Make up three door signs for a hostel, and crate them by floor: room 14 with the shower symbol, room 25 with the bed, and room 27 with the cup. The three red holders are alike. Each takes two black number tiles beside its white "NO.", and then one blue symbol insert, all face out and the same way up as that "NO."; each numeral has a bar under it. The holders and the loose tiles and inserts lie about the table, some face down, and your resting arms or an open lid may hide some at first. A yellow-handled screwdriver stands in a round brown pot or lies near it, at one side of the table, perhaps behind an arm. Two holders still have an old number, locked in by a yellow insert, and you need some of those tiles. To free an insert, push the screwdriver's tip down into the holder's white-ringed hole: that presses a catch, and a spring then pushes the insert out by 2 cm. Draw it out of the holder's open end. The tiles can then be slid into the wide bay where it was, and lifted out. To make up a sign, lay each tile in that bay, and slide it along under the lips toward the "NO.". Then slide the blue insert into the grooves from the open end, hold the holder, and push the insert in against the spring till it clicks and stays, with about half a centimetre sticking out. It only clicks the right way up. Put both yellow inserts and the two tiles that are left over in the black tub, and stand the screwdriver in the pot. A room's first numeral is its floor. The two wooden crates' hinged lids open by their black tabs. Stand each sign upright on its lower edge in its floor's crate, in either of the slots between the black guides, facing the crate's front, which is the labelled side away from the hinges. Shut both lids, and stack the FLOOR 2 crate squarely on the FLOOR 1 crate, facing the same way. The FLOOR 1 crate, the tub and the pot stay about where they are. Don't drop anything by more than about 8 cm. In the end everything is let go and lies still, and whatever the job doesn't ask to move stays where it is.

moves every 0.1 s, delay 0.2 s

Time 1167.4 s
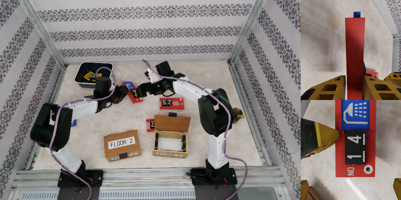C556 R484690385426565517562557554091 L465696392557555561560421516016

R501521496495501497500 L500497501
R501519497495501497500
R501517498496501497500
R501515499496501498500
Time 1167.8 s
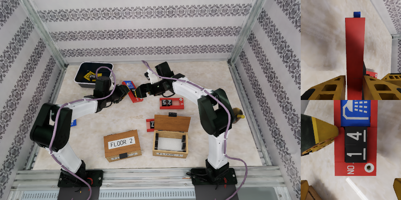C556 R484691384426566516562557553091 L465695392557554562560421515016

R502512500497501498500
R502507500
R501502501
hold
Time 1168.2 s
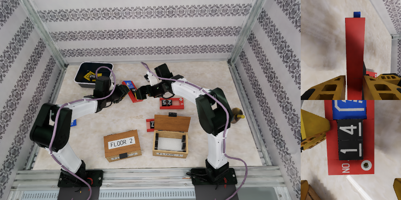C556 R484695383427567514563558551091 L465695392557554562560421515016

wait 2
R494502504502501501500
R488505507503501502500
R483509507503500502500
R482512505
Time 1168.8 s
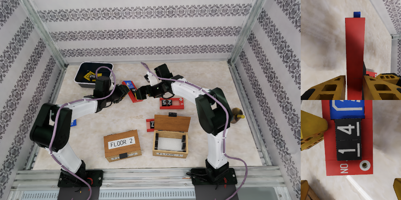C556 R484695384428567514564558551091 L465695392557554562560421515016

R485510505
R487504506
R491499506503500502500
R492499506
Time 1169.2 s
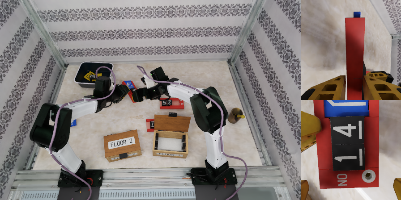C556 R480700383428568514564558551091 L465695392557554562560421515016

R492500505
R490501505502500501500
R490502504
R491501504
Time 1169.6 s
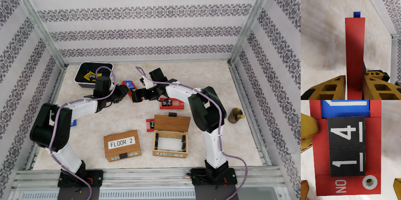C556 R478702384427567514564558551091 L465695392557554562560421515016

R493496506
R494493507503500502500
R495492507503500502500
R495492507503500502500
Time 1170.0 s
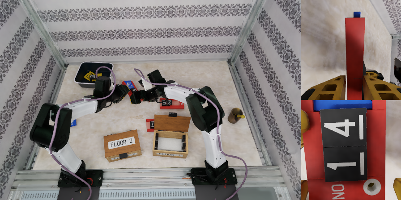C556 R477704383428568513564558550091 L465695392557554562560421515016

R495492507503500502500
R495491507503500502500
R495491507503500502500
R496492506502500502500
R498495503
R499498501
